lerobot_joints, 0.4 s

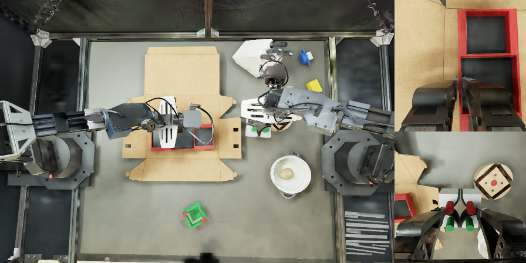R joints -22 -2 25 -2 66 73, 120 -158 119, 0 1 -100, -4 -100 -1, 47. L joints 18 9 34 167 -25 -151, 109 80 34, 0 -39 -92, -100 -3 1, 3. Camera 4 4 860, 10 3 -99, 2 -100 -3
{"right_j1.pos": -21.7, "right_j2.pos": -1.5, "right_j3.pos": 24.6, "right_j4.pos": -2.2, "right_j5.pos": 66.4, "right_j6.pos": 73.0, "right_grip.pos": 71, "left_j1.pos": 18.0, "left_j2.pos": 8.6, "left_j3.pos": 34.0, "left_j4.pos": 166.7, "left_j5.pos": -25.5, "left_j6.pos": -150.7, "left_grip.pos": 5}

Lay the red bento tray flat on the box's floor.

{"right_j1.pos": -21.7, "right_j2.pos": -1.5, "right_j3.pos": 24.6, "right_j4.pos": -2.2, "right_j5.pos": 66.4, "right_j6.pos": 73.0, "right_grip.pos": 46, "left_j1.pos": 17.7, "left_j2.pos": 9.9, "left_j3.pos": 34.3, "left_j4.pos": 166.7, "left_j5.pos": -24.7, "left_j6.pos": -150.2, "left_grip.pos": 0}
